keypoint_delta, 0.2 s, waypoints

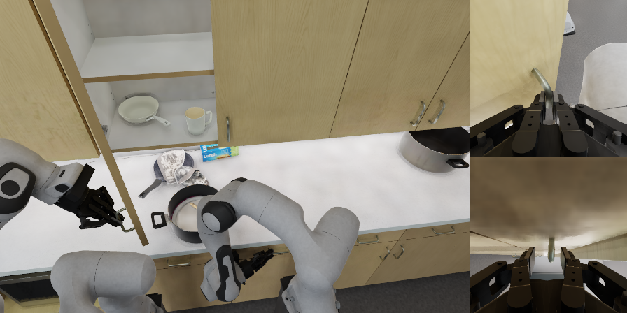R 155 1270 645, 85 -1 53, -1 -100 0, 34. L -324 702 458, 64 77 -4, -6 0 -100, 8. Camera 1149, 0 71 71, 100 0 0

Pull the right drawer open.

R501493501494470507495538508 L500500500500500508500500492
